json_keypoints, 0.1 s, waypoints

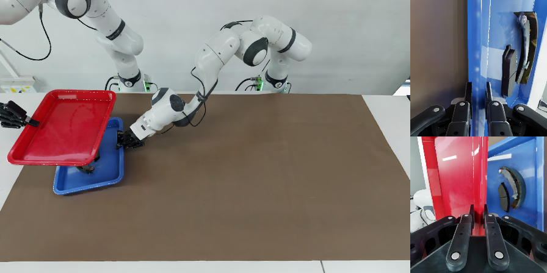R 537 -590 230, 3 79 -62, 0 -62 -79, 15. L 498 -359 32, 12 -75 -65, 16 -63 76, 15. Camera 1053 -28 861, -59 3 -80, 2 100 2
{"right": {"points": [533.2, -684.6, 303.7, 536.9, -579.3, 243.6, 536.9, -601.1, 215.7]}, "left": {"points": [483.4, -269.6, 110.2, 500.8, -370.6, 45.3, 495.2, -348.1, 18.5]}}

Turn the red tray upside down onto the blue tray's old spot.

{"right": {"points": [529.8, -685.0, 311.6, 531.6, -584.9, 244.7, 531.1, -597.3, 229.1]}, "left": {"points": [478.8, -269.3, 107.4, 501.4, -378.4, 52.5, 491.1, -337.4, 4.3]}}
